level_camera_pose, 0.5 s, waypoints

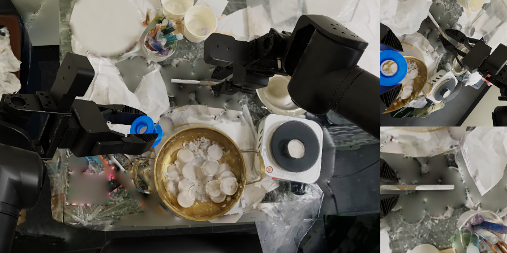R 211 861 277, -30 96 1, 2 -1 100, 18. L 47 746 144, 86 51 10, 39 -50 -78, 47. Camera 877, 16 97 20, 99 -17 0
R553715319470596501502499600018 L512686286586551510539450422047

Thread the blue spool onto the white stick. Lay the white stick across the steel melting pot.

R553715319471596501502499600000 L511686286585552510539451422002
